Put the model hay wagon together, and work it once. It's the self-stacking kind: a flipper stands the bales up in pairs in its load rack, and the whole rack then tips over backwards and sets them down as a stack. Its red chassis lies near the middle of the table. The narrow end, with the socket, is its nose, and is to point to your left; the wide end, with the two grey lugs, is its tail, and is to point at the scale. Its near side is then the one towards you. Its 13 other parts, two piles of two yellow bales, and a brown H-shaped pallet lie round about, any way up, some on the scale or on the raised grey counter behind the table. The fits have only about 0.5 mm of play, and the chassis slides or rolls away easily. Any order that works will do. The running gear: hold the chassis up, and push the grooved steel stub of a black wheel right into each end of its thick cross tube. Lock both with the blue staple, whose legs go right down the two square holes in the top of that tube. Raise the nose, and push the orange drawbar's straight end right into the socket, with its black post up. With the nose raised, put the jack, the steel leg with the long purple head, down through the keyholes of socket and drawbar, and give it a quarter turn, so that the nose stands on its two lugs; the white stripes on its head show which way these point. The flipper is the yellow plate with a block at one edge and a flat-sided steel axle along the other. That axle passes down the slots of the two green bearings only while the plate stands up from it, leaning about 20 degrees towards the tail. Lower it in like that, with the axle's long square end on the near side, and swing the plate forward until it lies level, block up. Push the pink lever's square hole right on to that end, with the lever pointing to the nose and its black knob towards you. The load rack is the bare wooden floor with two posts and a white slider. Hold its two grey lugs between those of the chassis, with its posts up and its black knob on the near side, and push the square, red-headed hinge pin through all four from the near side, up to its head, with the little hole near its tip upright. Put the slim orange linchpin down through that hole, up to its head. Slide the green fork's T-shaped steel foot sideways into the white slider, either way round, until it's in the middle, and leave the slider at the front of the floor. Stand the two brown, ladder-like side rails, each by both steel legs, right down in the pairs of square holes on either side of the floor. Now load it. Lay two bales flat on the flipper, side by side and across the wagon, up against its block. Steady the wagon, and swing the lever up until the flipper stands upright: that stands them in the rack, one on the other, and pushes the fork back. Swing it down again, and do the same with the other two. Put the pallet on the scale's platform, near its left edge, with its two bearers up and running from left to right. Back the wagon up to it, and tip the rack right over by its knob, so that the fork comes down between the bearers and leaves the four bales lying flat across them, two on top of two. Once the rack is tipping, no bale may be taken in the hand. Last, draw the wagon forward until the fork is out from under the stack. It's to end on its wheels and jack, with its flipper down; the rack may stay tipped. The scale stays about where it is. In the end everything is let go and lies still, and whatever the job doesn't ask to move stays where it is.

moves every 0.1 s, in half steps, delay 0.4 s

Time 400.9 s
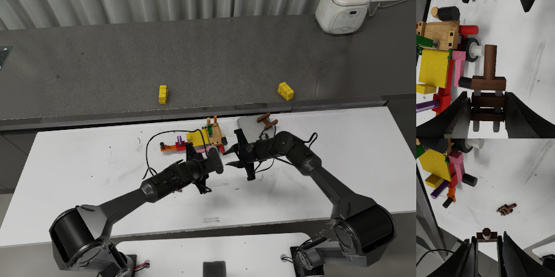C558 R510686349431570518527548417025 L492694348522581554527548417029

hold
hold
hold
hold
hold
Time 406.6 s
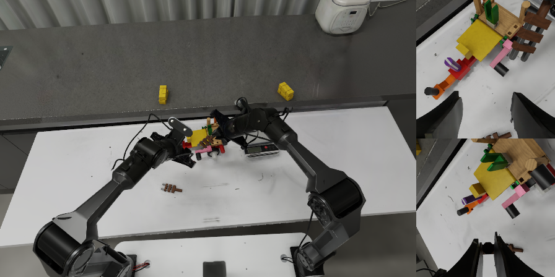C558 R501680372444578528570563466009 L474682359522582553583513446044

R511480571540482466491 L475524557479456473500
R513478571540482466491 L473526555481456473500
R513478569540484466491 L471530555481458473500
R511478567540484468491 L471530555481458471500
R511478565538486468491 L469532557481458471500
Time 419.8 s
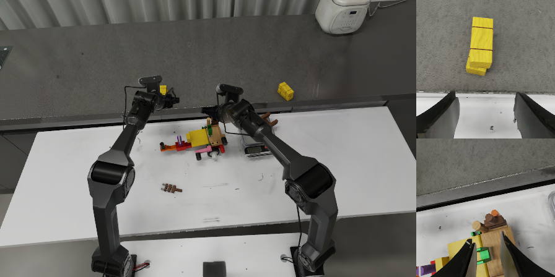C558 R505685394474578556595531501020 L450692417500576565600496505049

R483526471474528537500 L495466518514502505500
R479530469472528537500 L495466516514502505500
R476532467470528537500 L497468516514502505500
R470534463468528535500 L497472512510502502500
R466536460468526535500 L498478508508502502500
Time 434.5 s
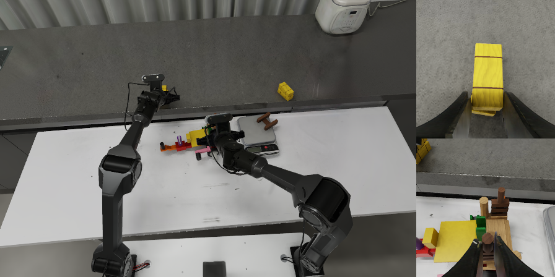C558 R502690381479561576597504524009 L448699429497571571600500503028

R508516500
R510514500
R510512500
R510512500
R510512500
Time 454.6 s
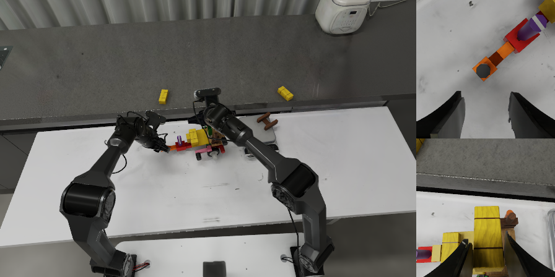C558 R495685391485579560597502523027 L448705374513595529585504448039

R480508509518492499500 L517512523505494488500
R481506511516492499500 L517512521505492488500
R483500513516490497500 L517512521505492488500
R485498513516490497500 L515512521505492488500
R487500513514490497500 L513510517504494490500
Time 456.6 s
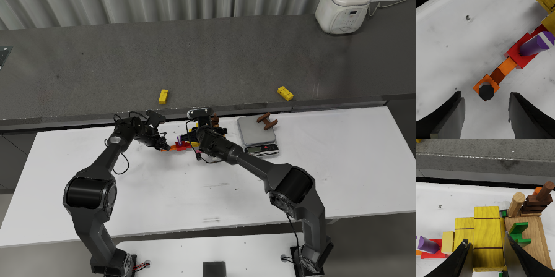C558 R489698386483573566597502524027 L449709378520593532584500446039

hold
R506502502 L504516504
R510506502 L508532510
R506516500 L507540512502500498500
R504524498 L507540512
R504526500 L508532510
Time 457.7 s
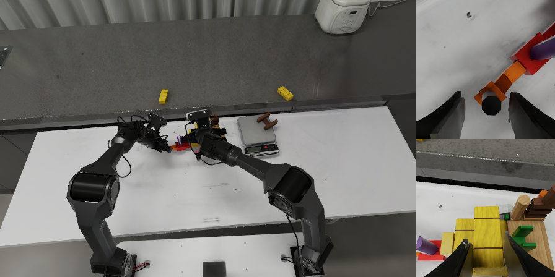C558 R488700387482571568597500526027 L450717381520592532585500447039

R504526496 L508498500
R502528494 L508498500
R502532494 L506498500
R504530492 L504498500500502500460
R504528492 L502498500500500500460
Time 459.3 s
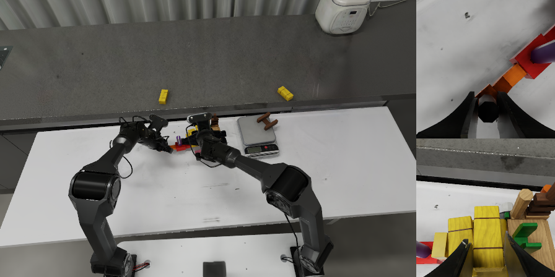C558 R489705388482570569597500525027 L450718381521592532585500447016

R500490502
R500490502
R500490502
R500490502
R500492502
R500492502
R500492502
R500492502
R500494502
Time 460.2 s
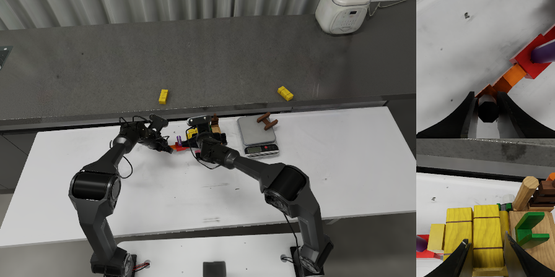C558 R488708387483572567597500525027 L450718381521592532585500447016

R500494502
R500494502
R500494502
R502494502
R502494502
R502496502
R502496502
R502496502
R502496502
hold
R500498500502500500514
R500498500502500500506
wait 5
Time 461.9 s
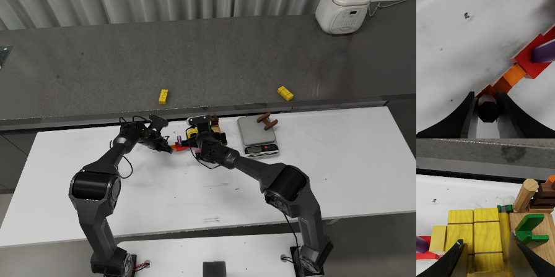C558 R488707387482571568597500525033 L450718381521592532585500447016

hold
hold
hold
hold
hold
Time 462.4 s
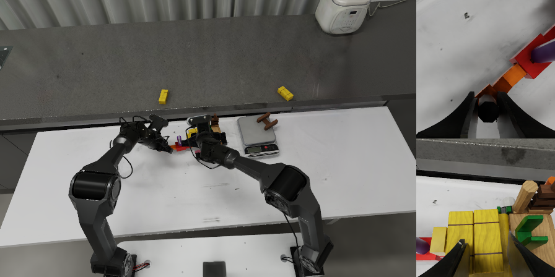C558 R488707387483571568597500525033 L450718381521592532585500447016

hold
R502486492
R505470484
R505458476
R507454470
R508480460492502494500
R506504452488502489500
R501532442485504485500
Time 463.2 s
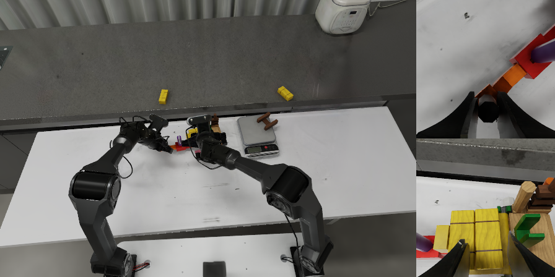C558 R488703385482570569597501525033 L450718381521592532585500447016

R499546438485504483500
R500536456489504487500
R502536462490504490506
R502536462492506490506
R504538462493506488500
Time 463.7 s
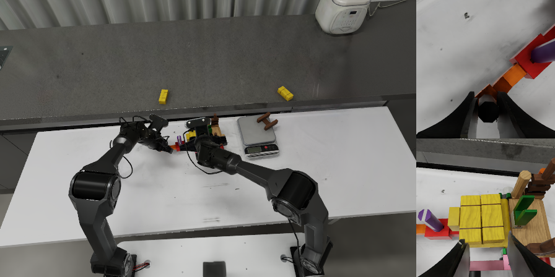C558 R488701375486575565597497525033 L450718381521592532585500447016

R504534466493504488500
R505532472495504488500
R509530480494504490500
R509534488496504490500
R508536492496504490500
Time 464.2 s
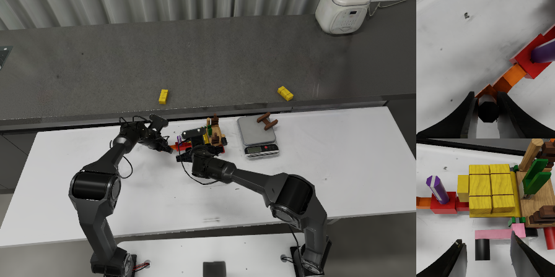C558 R486704368489577562597494524039 L450718381521592532585500447016

R508538494496504490500
R508538494496502490500
R510534494498502492500
R510530496498502492500
R508524500498502492500
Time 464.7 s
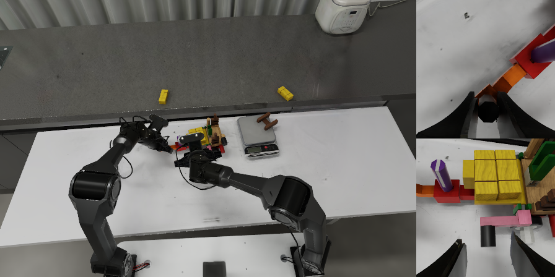C558 R485706365491578561597493524039 L450718381521592532585500447016

R504520502498500494500
R504518502498500494500
R506516502500500494500
R504516502500500494500
R504514500
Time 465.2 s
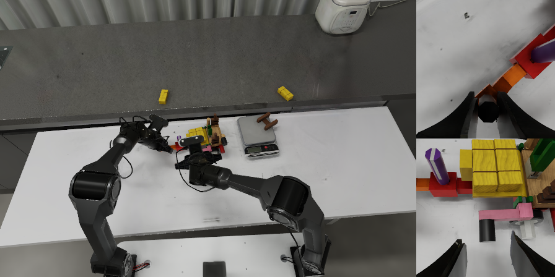C558 R486709364492579561597492523039 L450718381521592532585500447016

R504510500
R504504500
R504502500
R504502500
hold
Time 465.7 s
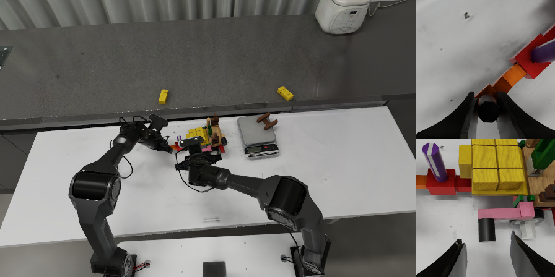C558 R486711364494579561597490523039 L450718381521592532585500447016

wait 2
R500512506
R499524514
R499528516
R499526516
R501520516
R501516516
R501512514
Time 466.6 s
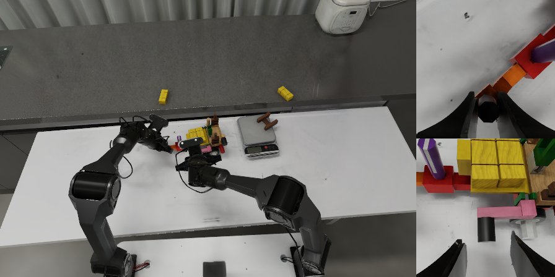C558 R486714364495579561597489523039 L450718381521592532585500447016

R499512514
R499512516
R501512516
R501504514
R500498510
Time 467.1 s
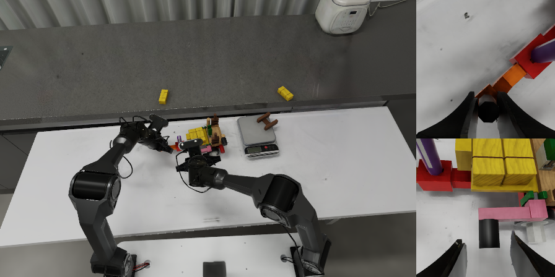C558 R486718366494579561596489524039 L450718381521592532585500447016

R500496508
R500494508
R500494508500502502461
R500494508500502502461
R500494506500502502476
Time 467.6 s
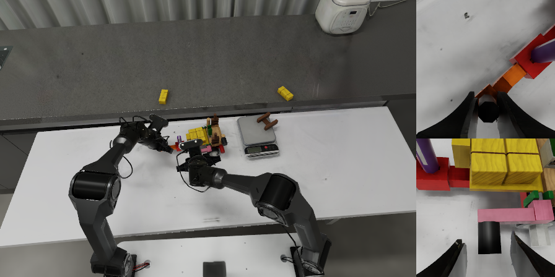C558 R486720367495579561596488524039 L450718381521592532585500447016

R500496504500502502482
R500496504500502502482
R500496504500500502482
R500496504
R500496504
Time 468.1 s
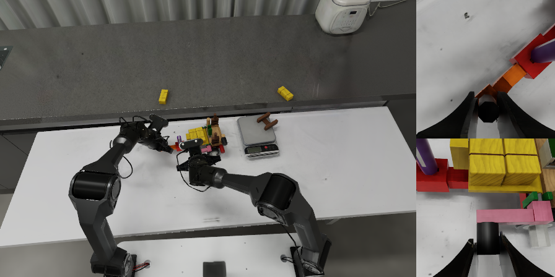C558 R486720368495579561597489523018 L450718381521592532585500447016

R500498502
hold
hold
hold
hold
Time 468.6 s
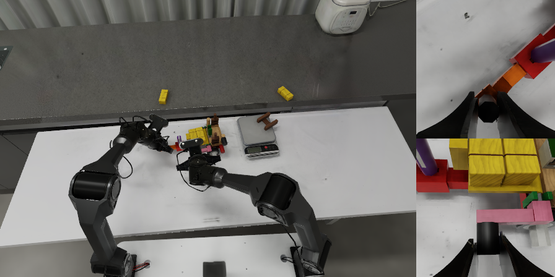C558 R486720368494580560597490523018 L450718381521592532585500447016

hold
R502486500
R502476498
R506466500
R508460500
R512458501
R516458503500500498490
R522460505
R526462505
R530466505
R532472506
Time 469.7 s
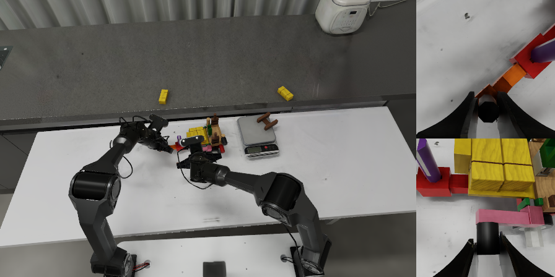C558 R487714368493580560597491524018 L450718381521592532585500447016

R530480505
R528486503
R524490503
R520492503
R518494503
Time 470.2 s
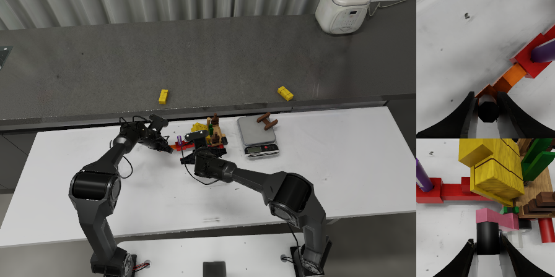C558 R491709369493580560597490524018 L450718381521592532585500447016

R518496503
R518498503
R516498501
R514500501
R512500501
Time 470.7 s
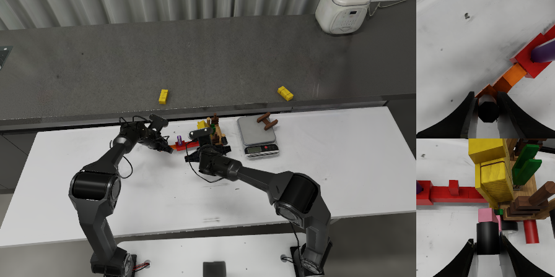C558 R495707370494580560597489524018 L450718381521592532585500447016

R512500501
R512502501
R506502500
hold
hold
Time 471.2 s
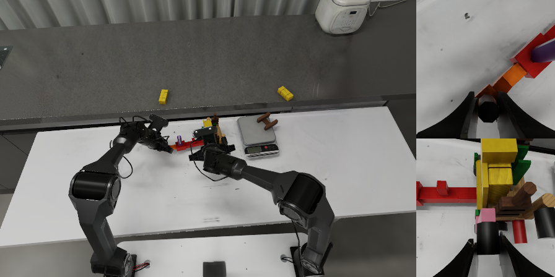C558 R499707371495580560597489523018 L450718381521592532585500447016

hold
R486502495
R472502493
R460506490
R451510488
R449520488
R451528488
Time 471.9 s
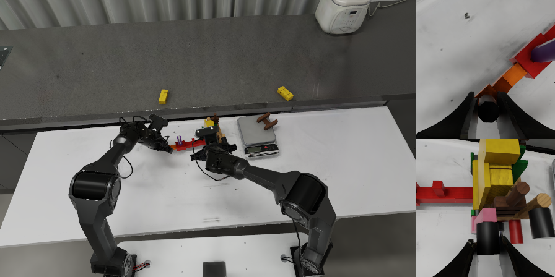C558 R499707371494580560597489523018 L450718381521592532585500447016

R456534490
R464538490
R476530493
R484530495
R488530495
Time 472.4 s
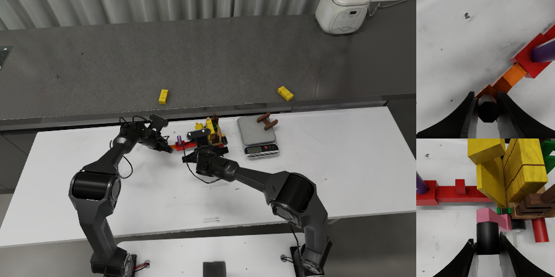C558 R491709369493580559597491523018 L450718381521592532585500447016

R490530496
R492526496
R496524498
R498526498
R498526498
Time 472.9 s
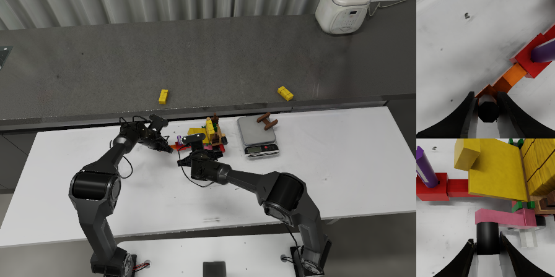C558 R487714368493580560597491523018 L450718381521592532585500447016

R498528496
R500524498500498494490
R502516498
R502510498
R502510498
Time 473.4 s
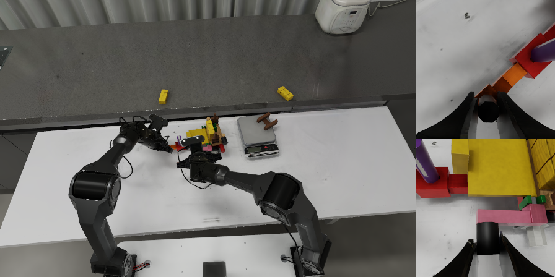C558 R486717368493580560597492522018 L450718381521592532585500447016

R502510498
R502510496
R502508498
R502506498
R500504498
R500504498
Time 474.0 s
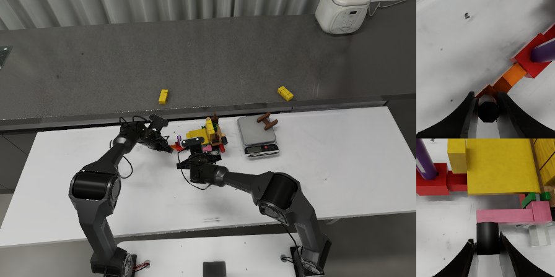C558 R486719368493580560597492522018 L450718381521592532585500447016

hold
hold
hold
R500500498500500500514 L502500500500500500514
R498500498500500500513 L500500500500500500513
